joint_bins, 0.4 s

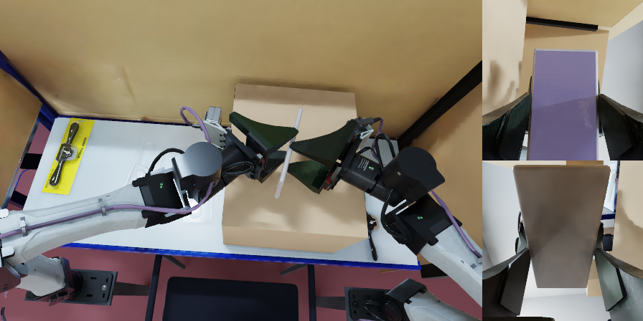R joints 33 65 47 15 -28 93, 245 -105 342, 48 88 -4, -8 0 -100, 76. L joints -63 99 78 16 -18 -95, 272 -87 340, 71 -70 -8, 10 -2 99, 76. Camera 1 -5 860, 40 0 -91, 6 -100 3

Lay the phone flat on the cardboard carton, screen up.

128 129 126 121 129 129 157 128 126 130 134 128 128 146
